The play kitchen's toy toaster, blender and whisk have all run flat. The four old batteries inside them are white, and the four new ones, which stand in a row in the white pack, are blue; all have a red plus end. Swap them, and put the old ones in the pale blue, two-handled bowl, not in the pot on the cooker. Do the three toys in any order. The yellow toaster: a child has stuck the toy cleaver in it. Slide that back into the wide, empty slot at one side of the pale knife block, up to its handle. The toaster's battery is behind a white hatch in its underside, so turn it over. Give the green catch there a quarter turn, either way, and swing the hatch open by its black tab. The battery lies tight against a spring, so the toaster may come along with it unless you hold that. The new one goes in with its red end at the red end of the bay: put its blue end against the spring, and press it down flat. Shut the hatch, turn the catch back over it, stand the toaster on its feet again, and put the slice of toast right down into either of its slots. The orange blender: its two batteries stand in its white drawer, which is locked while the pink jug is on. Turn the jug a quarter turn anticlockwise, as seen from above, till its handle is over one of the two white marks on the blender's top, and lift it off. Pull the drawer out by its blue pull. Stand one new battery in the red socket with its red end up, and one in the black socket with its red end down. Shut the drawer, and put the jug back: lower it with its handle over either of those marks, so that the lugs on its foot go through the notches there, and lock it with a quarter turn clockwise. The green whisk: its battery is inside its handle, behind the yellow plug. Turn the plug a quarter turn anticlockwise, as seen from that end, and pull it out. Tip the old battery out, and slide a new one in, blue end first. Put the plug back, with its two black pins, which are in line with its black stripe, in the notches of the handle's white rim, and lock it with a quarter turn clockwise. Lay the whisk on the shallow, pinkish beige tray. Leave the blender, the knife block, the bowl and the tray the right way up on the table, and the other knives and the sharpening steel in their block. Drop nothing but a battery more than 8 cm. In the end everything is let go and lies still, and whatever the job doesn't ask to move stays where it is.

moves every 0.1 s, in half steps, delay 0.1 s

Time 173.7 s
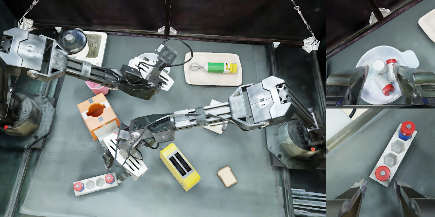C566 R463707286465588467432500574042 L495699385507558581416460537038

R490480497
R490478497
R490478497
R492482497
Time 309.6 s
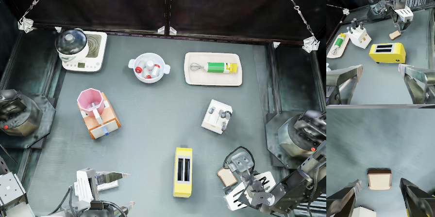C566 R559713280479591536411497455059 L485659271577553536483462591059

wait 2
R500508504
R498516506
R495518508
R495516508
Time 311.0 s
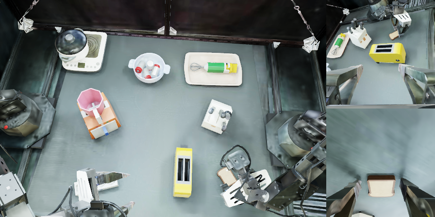C566 R558718282479591537410497456059 L485659271577553536483462591059

R498500500500498502460
R500500498500500500460
R500500498500500500460
R500500498500500500460
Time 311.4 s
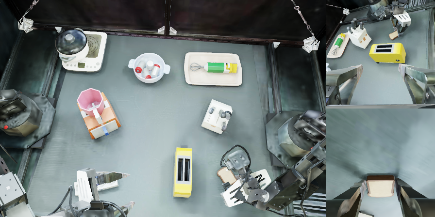C566 R558719282478590537411497455043 L485659271577553536483462591059

R500500498500500500460
R493464491496500504490
R487430485490502505490
R489432485475510506490
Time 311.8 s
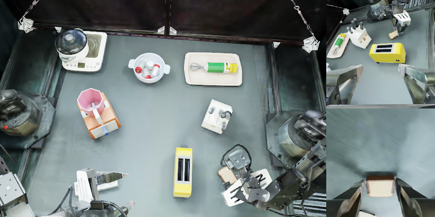C566 R558716282478591536410496456043 L485659271577553536483462591059

R493454491467518506490
R492470495462522505490
R492476495460524505490
R489478491459524507490
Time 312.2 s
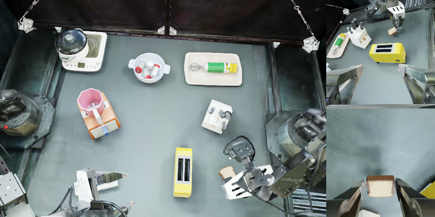C566 R556708280479595521406486468043 L485659271577553536483462591059

R487476489459524507490
R487476487459524507490
R485478489459524509490
R481480489459526509490
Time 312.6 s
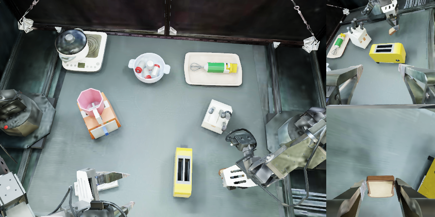C566 R554703279476597499403476490043 L485659271577553536483462591059

R481480489461526509490
R479480488461526509490
R475478488463526511490
R473478492463528513490
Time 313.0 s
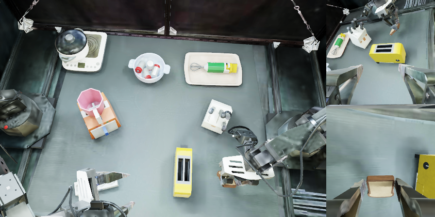C566 R551700278471594483404472509043 L485659271577553536483462591059

R471478492463530513490
R468476494465532513490
R466474493467532514490
R466472497469532516490
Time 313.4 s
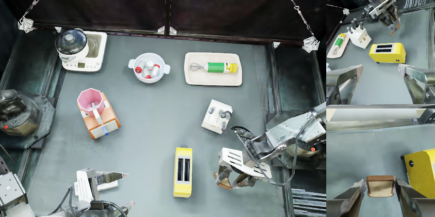C566 R546696278459586469411470535043 L485659271577553536483462591059

R464468499469534516490
R462464503471536518490
R462460503473536518490
R461458507472536520490
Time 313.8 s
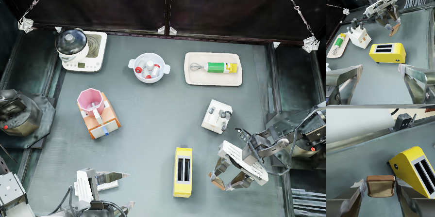C566 R541691278446577465422470555043 L485659271577553536483462591059

R461456511474536520490
R461454513474538520490
R463454513475536518490
R461456515476536520490
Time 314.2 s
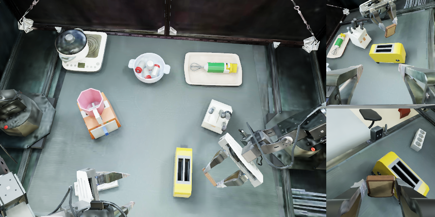C566 R534683282429563469443474578043 L485659271577553536483462591059

R461458517477536518490
R460460519477538518490
R458464521477538518490
R461466517477538516490
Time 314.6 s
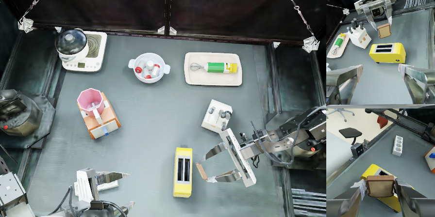C566 R528677286418552477463481591043 L485659271577553536483462591059

R463466515477538514490
R465464509477540512490
R469464510477542512490
R477470506479542508490
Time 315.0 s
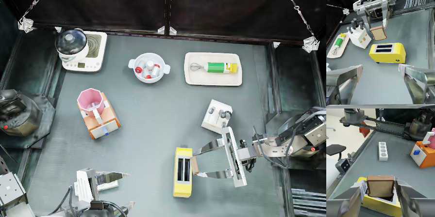C566 R523673290410544494490494599043 L485659271577553536483462591059

R484476503482544505490
R488496499488530503490
R492512495494514502490
R492518495
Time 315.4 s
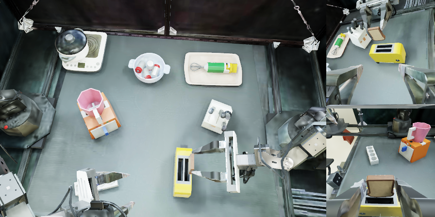C566 R522673291410543507509502600043 L485659271577553536483462591059

R494516496
R496516496
R498516498
R500516498
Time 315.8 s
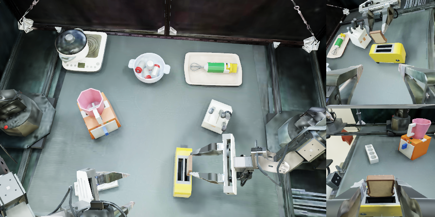C566 R522676291410543507510503599043 L485659271577553536483462591059

R500514500
R500514498
R498508498
hold
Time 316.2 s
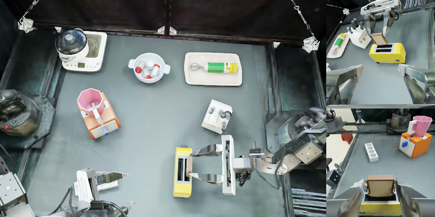C566 R522679291410543508510503599043 L485659271577553536483462591059

hold
hold
hold
hold
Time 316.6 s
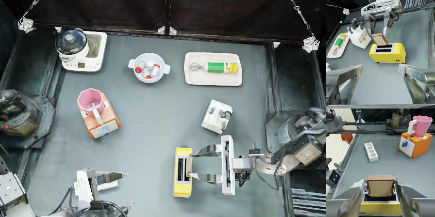C566 R521679291410542508510502600043 L485659271577553536483462591059

hold
R502506498
R502512498
R502516500
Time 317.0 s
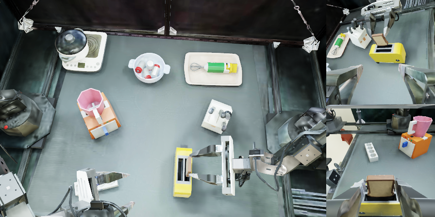C566 R522679291410542508510502600043 L485659271577553536483462591059

R500514500500502500490
R500508500
hold
hold
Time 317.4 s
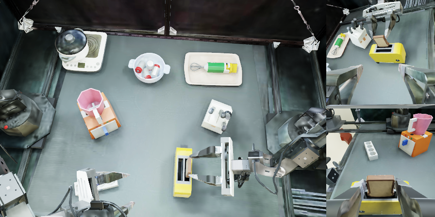C566 R522681290410542508510502599043 L485659271577553536483462591059

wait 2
R500504502498500498490
R498508502496498498490
R498512502
R500514506
R499518508
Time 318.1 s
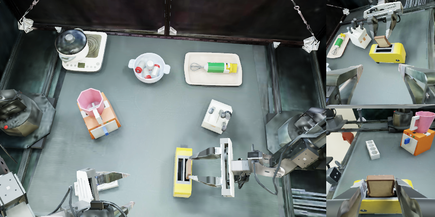C566 R522683290410543506509504600043 L485659271577553536483462591059

R497518510
R497516512502502498490
R499514510
R499516510
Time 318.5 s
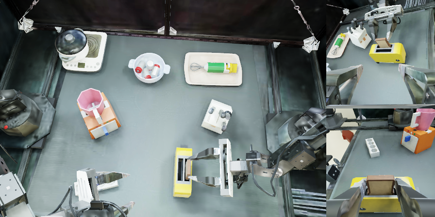C566 R521686290410543506509504600043 L485659271577553536483462591059

R499514508
R499514508
R499516508
R499514508
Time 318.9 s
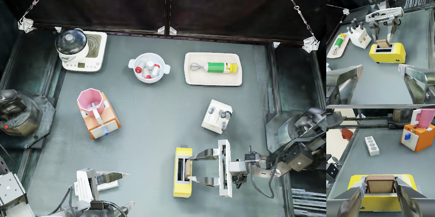C566 R521688290410544506509504600043 L485659271577553536483462591059

R499514508
R499516508
R499514508
R501514508
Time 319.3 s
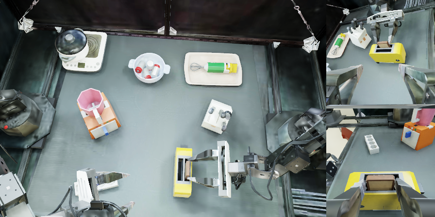C566 R521690290410544507509504600043 L485659271577553536483462591059

R501516510
R501514508
R499508508
R499504508
